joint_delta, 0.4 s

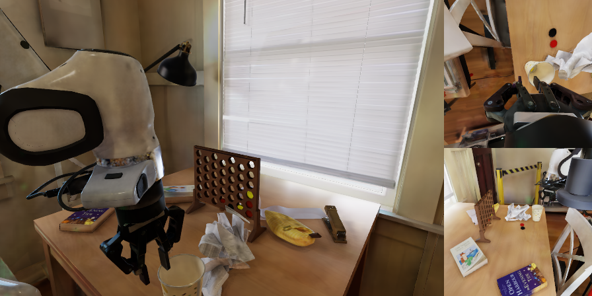R joints -4 -12 -24 -162 -8 158 71, 359 -165 144, 11 -1 -99, 99 -1 11, 37. Camera 181 -494 446, 70 67 -24, 70 -72 1

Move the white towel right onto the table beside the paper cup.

R512511489504515510484501
